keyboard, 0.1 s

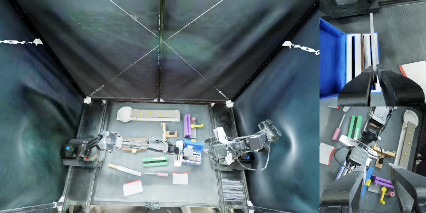R 219 762 172, -67 74 9, -26 -35 90, 29. L 194 1086 178, 70 70 -11, -15 -2 -99, 4. Camera 1239, 1 90 44, 100 -2 0

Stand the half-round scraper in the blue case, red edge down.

R> d7 f12 s3 k3 q1 j1 L> f1 x4
